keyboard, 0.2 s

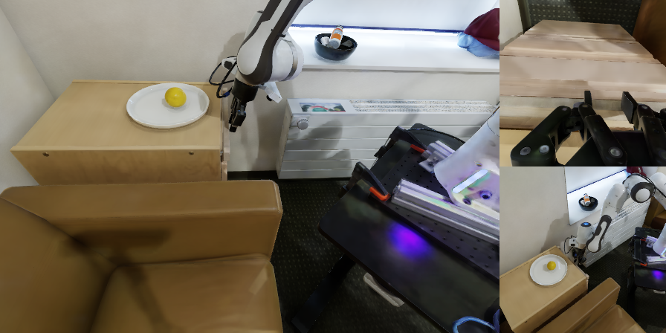R -27 495 669, -26 97 -4, 11 -2 -99, 38. Camera 654, 5 72 69, 100 -6 0

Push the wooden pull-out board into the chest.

> d1 x1
